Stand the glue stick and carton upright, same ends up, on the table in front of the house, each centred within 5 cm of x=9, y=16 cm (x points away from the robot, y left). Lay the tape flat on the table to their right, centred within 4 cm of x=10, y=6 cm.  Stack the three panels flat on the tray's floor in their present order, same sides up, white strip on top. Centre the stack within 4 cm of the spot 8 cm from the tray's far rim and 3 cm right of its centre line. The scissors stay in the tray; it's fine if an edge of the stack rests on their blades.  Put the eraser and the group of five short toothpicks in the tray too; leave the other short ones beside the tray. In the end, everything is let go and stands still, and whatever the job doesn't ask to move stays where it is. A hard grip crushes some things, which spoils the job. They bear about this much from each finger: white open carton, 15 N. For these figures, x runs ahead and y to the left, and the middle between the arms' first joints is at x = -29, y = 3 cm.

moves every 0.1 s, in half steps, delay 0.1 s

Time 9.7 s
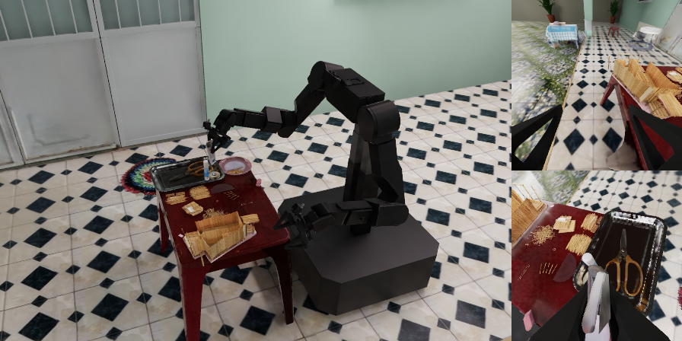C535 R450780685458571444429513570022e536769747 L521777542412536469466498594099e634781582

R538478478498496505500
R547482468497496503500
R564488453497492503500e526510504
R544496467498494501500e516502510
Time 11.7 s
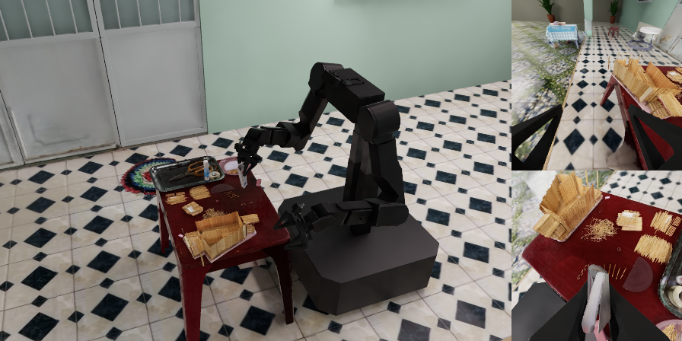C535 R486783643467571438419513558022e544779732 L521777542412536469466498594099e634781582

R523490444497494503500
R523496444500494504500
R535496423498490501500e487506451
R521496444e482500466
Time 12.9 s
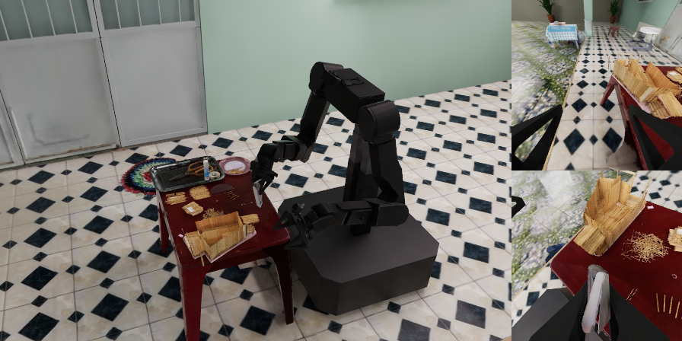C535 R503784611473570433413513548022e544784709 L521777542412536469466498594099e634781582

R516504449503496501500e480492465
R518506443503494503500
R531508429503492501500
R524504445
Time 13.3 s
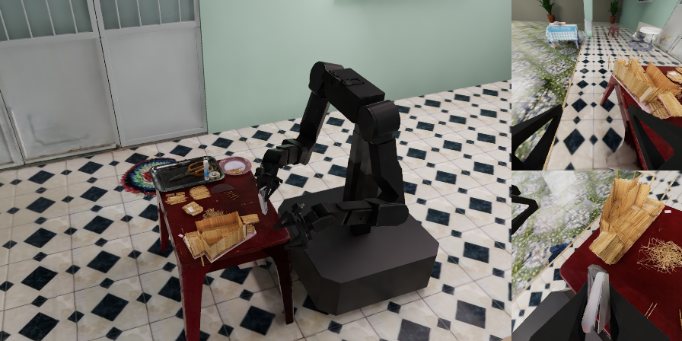C535 R508784601476570433412513545022e543783701 L521777542412536469466498594099e634781582

R519508450501496502500
R516518449502496504500e478488471
R527520439502492499500e475486463
R520512456503492501500
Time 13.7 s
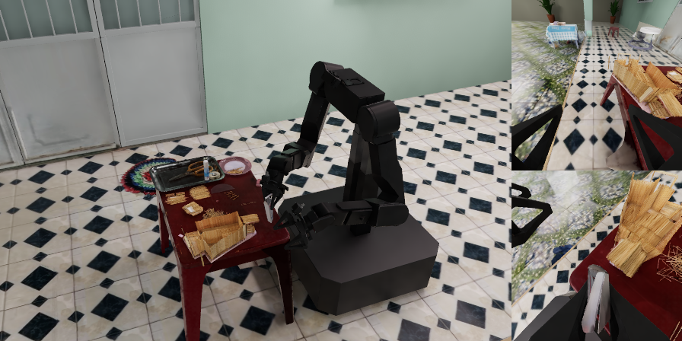C535 R513786591477569432411513543022e544783694 L521777542412536469466498594099e634781582

R509520476
R508532488
R507538492e486494502
R510536493e482494504
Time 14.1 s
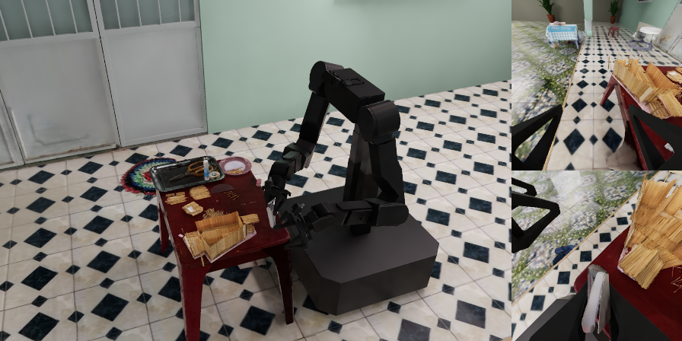C535 R515788586478568430410513542022e542782691 L521777542412536469466498594099e634781582

R507532497507496501500
R490526507505500502500
R488524508
R489526509
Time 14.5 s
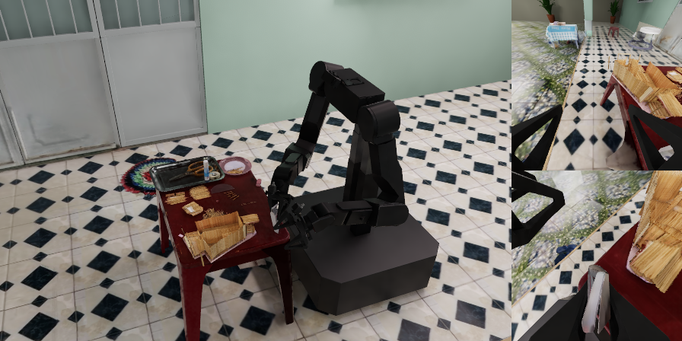C535 R519791584479568430410514540022e542782691 L521777542412536469466498594099e634781582

R492532512507500501500e476492515
R492534512507500501500e474492516
R488528512508500503500
R483518512
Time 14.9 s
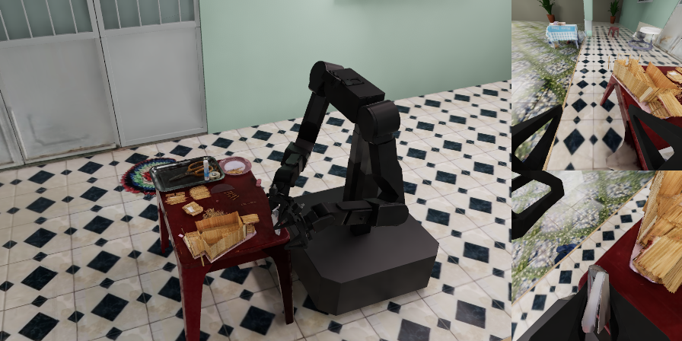C535 R520794584480569430410514540022e541781692 L521777542412536469466498594099e634781582

R486512508
R486512508
R486512508
R486512508
R486512508
R489510509
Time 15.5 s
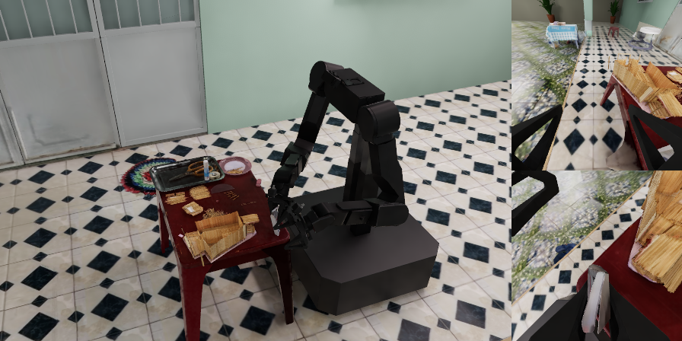C535 R519795584479569431410514541022e540781692 L521777542412536469466498594099e634781582

R494508507
R497506503
R497506503
R499506503
R497506503
R499506503
R497506503
R499506503
R497506503
R499506503
R499506503
R499506503501500502531
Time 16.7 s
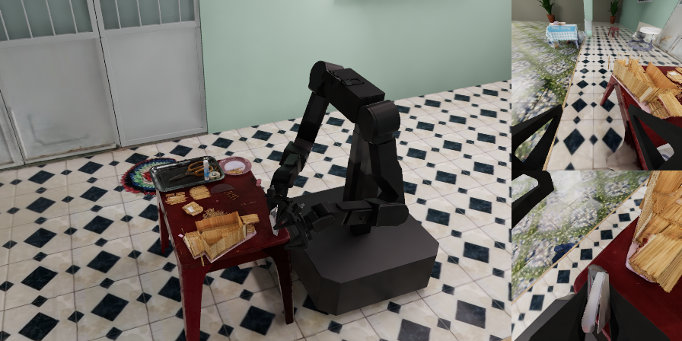C535 R518795584479569431410513541022e540781692 L521777542412536469466498594099e634781582

R499506503501500502531
R498506505503500501520
R498506505
R497504503
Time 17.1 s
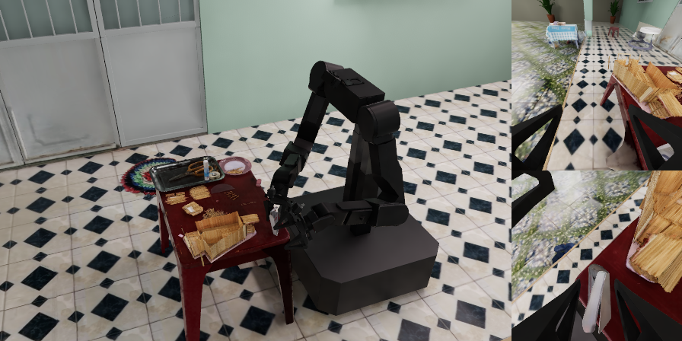C535 R518796584479569431410513541051e540781692 L521777542412536469466498594099e634781582

R497504503
R497504503
R497504503
hold
hold
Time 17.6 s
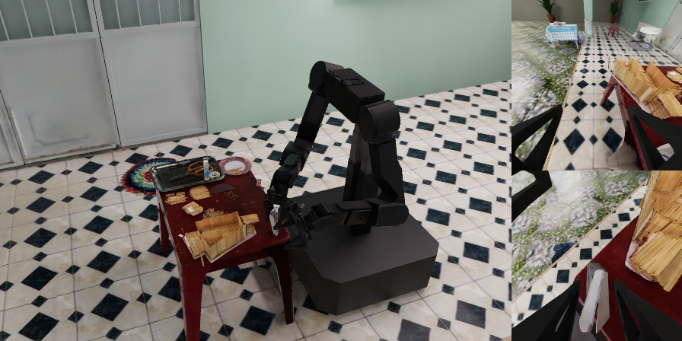C535 R518796585479570431410513541051e539781693 L521777542412536469466498594099e634781582

hold
R506480519
R511460539
R515428561495498502500
R518414573492500501500
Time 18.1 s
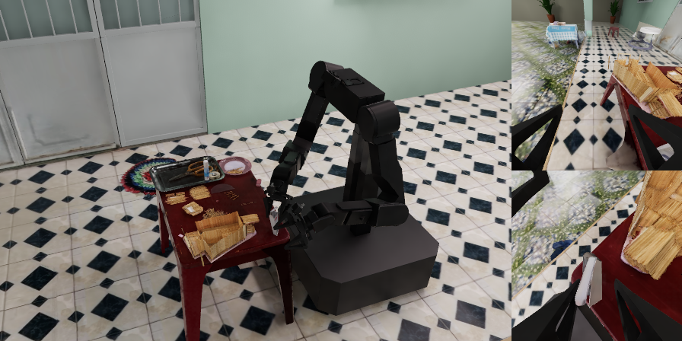C535 R518793590479572434410512541051e538781696 L521777542412536469466498594099e634781582

R493436571492502501500
R464460562493506503500
R451480562496508502500
R469482543
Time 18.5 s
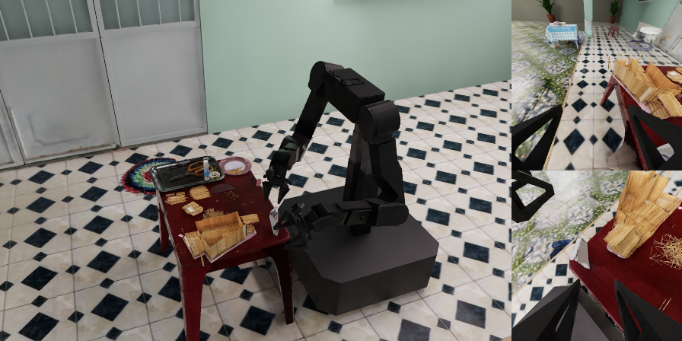C535 R515786604477571434410511543051e537781707 L521777542412536469466498594099e634781582

R466482542497504503500
R462482546
R448486561497506503500
R457486546497508503500
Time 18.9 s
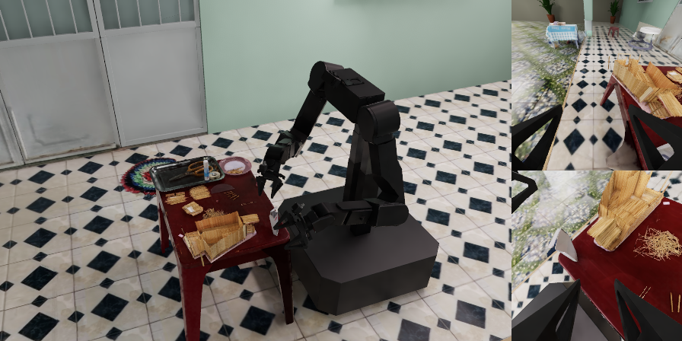C535 R508786613475572435411510545051e535779715 L521777542412536469466498594099e634781582

R465480538496504502500
R465478540495502502500
R444480561496508506500
R457484546497506503500
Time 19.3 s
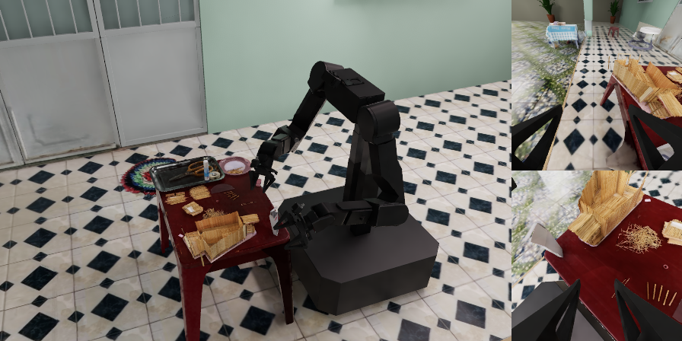C535 R500786622472572436413509548051e533776724 L521777542412536469466498594099e634781582

R463482539497504503500
R462480541495504504500
R446482560498508505500
R459484545499506503500
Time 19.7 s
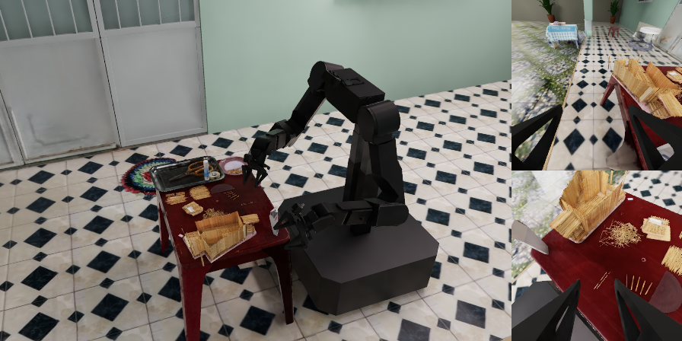C535 R492786632469572438414508551051e532773732 L521777542412536469466498594099e634781582

R463484539497504503500
R457484541497502503500
R442490561500508504500
R452494548502508504500
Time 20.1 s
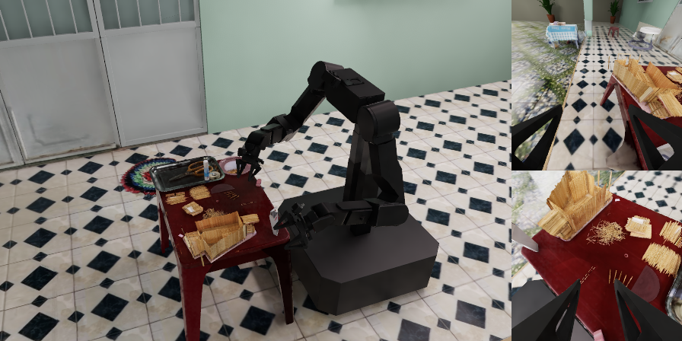C535 R485784640467571438415506552051e531769740 L521777542412536469466498594099e634781582

R460496542501506502500
R456492544498504501500
R441492564499508503500
R451492551502508504500
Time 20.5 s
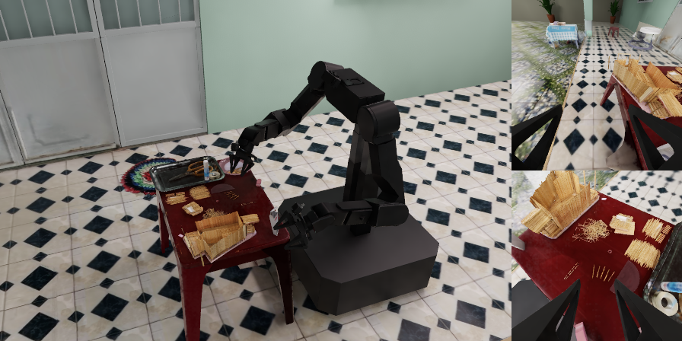C535 R477784649465571439416505554051e530765746 L521777542412536469466498594099e634781582

R457496546501508502500
R456492544
R443494563501508502500
R450494554502510504500e502488519
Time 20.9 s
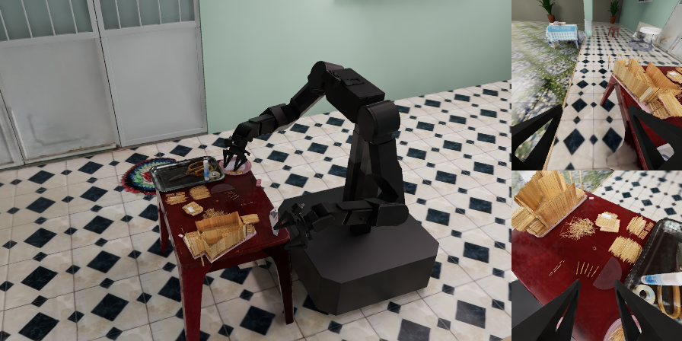C535 R470784658462571441418504557051e529761752 L521777542412536469466498594099e634781582

R456492544499506503500e504492514
R456494544498506501500
R450498555500508500500
R458494548501506502500
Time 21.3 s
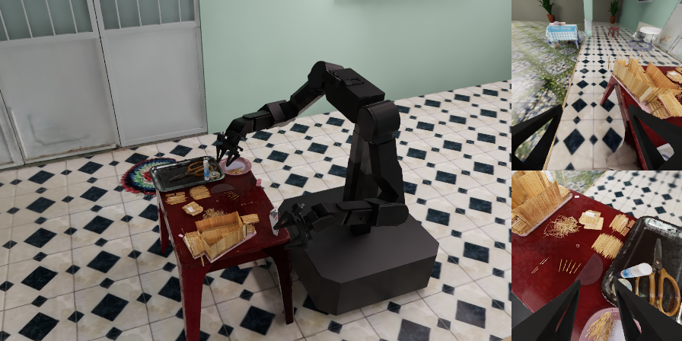C535 R461784667459571443419502559051e529758756 L521777542412536469466498594099e634781582

R466492537499506503500
R473494528
R473494528498504501500
R473492528
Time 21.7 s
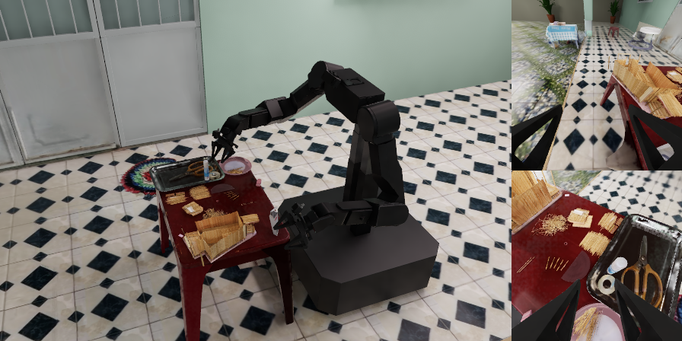C535 R456784674458571444421501561051e529755759 L521777542412536469466498594099e634781582

R478490519
R484492514
R485492511498504501500
R486490513
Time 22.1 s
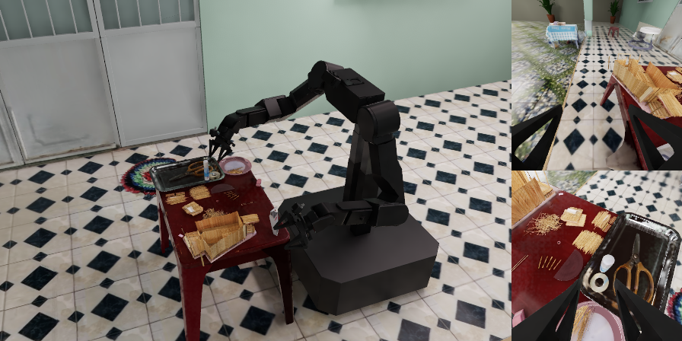C535 R453784677457572445421500562051e528753760 L521777542412536469466498594099e634781582

R486490513
R483490516
R485490511
R490490507
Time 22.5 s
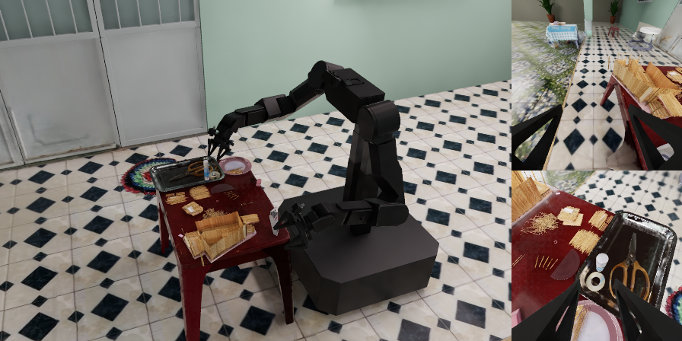C535 R451784679457572446422500562051e528752761 L521777542412536469466498594099e634781582

R495490502
R496490502
R496490502
R495490502
R496490502
R496490502
R496490502
R496490502
R496490502
R498494501
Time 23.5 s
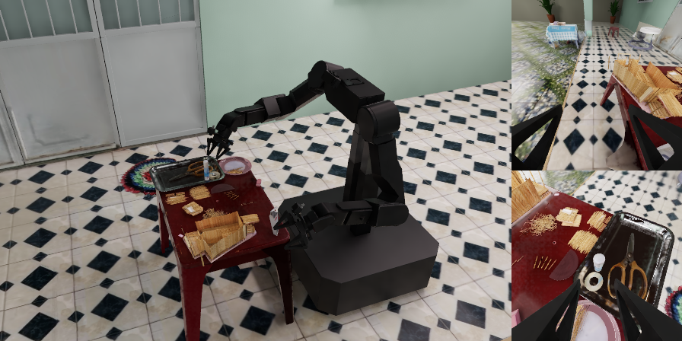C535 R450783680456571445422500563051e528752761 L521777542412536469466498594099e634781582

R499496498
hold
hold
R489520485501500502489
R478538475499502503489
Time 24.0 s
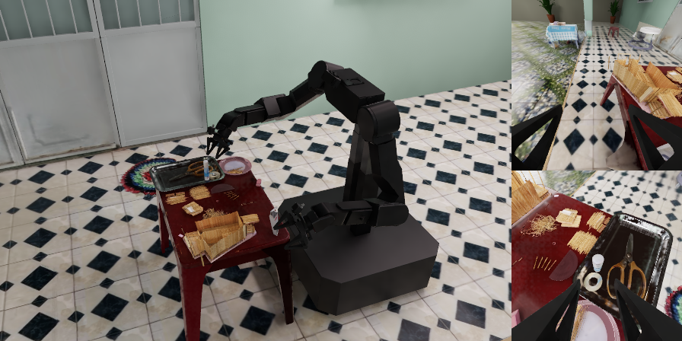C535 R450783680455571445422500563049e527752760 L521777542412536469466498594099e634781582

R482542475502502499493
R498548461499498494500
R497542464
R492538468
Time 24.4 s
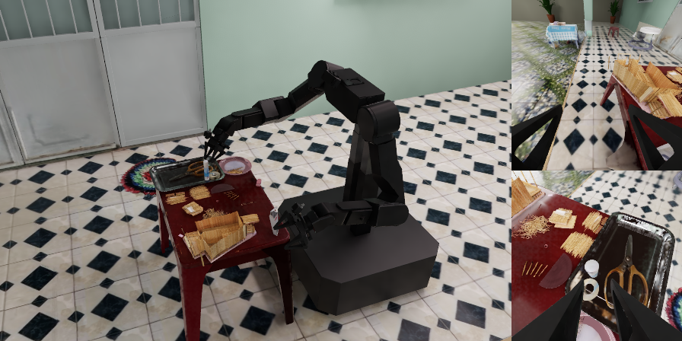C535 R445788678454570446423499564040e526754757 L521777542412536469466498594099e634781582

R497534469
R500532471
R503526472
R502522475
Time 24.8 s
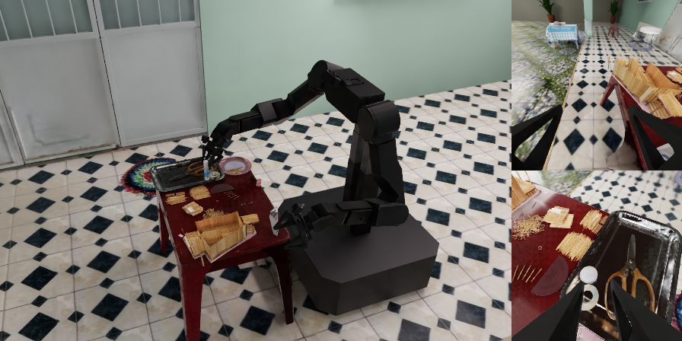C535 R443792676454570446424500565040e524755754 L521777542412536469466498594099e634781582

R503522472
R503524472
R504526470
R504522474
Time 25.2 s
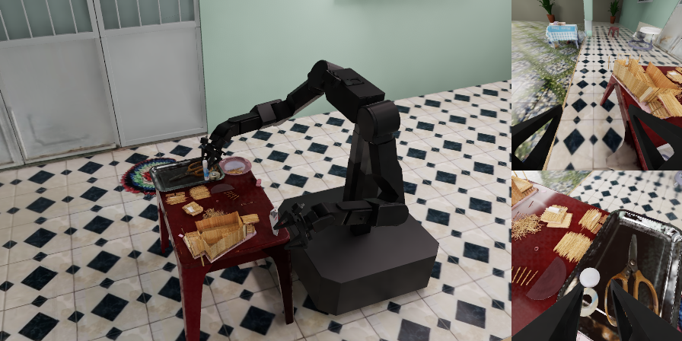C535 R442794675454570446424500565040e523756753 L521777542412536469466498594099e634781582

R507516477
R506512480
R508510479
R508510479
R508510479
R508510479
R508510479
R508510479
R508510479
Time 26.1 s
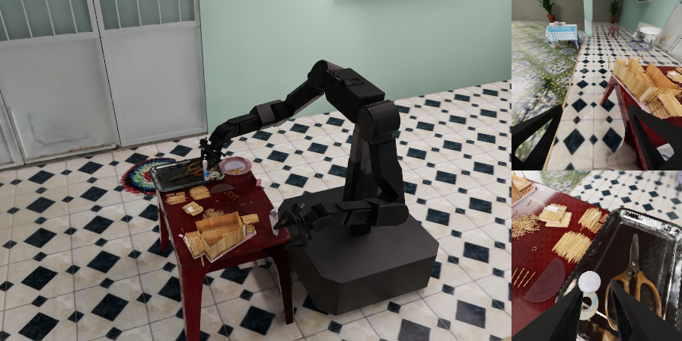C535 R442795675454570446424500565040e523756752 L521777542412536469466498594099e634781582

R508508483
R505506491
hold
hold
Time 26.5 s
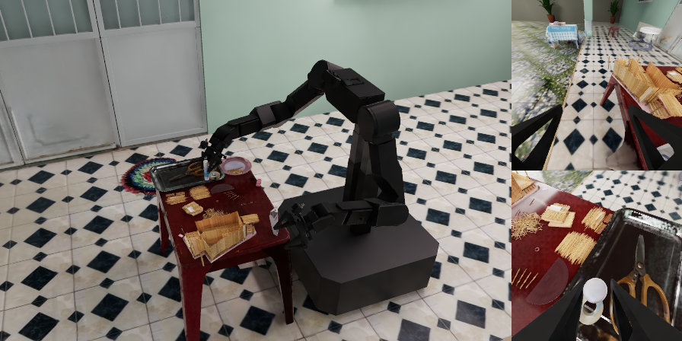C535 R443796672455570445423500564040e522757750 L521777542412536469466498594099e634781582

R501502497500500500475
R501502497500500500475
R501502497500498500486
R502502499500498500495
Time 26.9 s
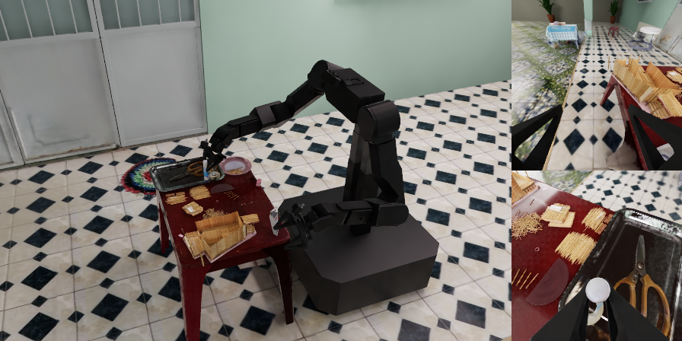C535 R443796672455570445423500564020e522757750 L521777542412536469466498594099e634781582

R501502502500500500495
R501502502500500500495
R501502502500500500505
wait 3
R501474502
R501446502
R513414485499496503500
